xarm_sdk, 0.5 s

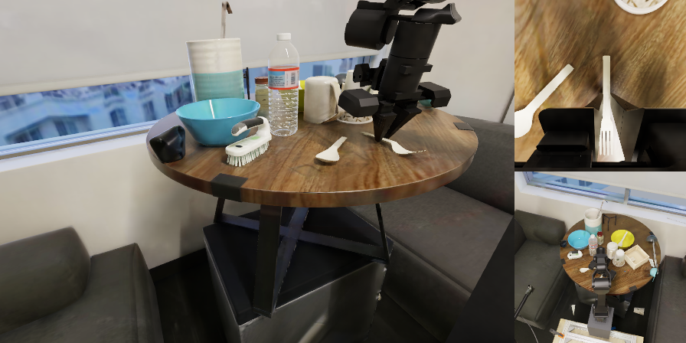R 283 41 14, 16 -6 -99, -35 -94 0, 8. Camera 40 492 186, 74 -49 -46, -57 -82 -4
arm.set_servo_cartesian([282.9, 41.0, 13.9, 179.9, -9.8, -20.3])
arm.set_gripper_position(77)

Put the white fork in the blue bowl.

arm.set_servo_cartesian([289.8, 59.8, 54.6, 178.6, -10.7, -11.6])
arm.set_gripper_position(0)
